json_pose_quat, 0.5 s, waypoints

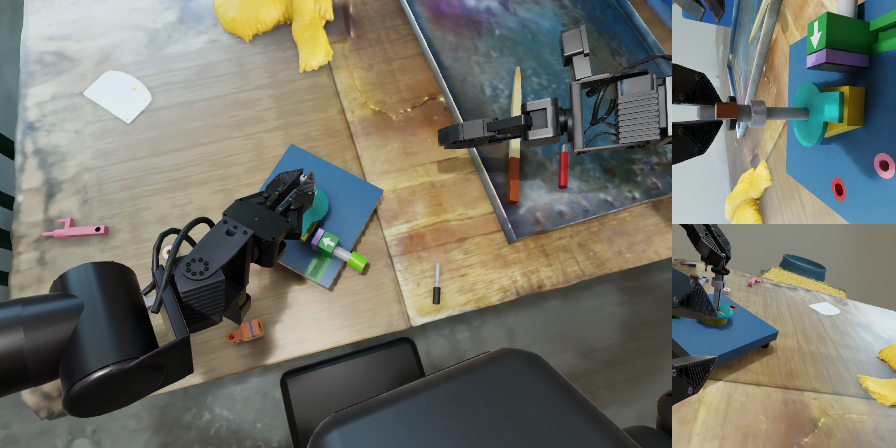R 442 -225 171, 31 82 -48, 18 -55 -82, 35. L 420 28 184, 66 -57 -49, 66 76 0, 13. Camera 170 38 709, 31 -8 -95, -25 -97 0
{"right": {"position": [0.442, -0.225, 0.171], "rotation": [0.475, -0.860, -0.002, -0.184], "gripper": 0.035}, "left": {"position": [0.420, 0.028, 0.184], "rotation": [0.472, 0.302, 0.809, -0.177], "gripper": 0.013}}

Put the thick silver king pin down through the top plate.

{"right": {"rotation": [0.475, -0.861, -0.002, -0.184]}, "left": {"position": [0.421, 0.028, 0.178], "rotation": [0.472, 0.303, 0.809, -0.176], "gripper": 0.000}}
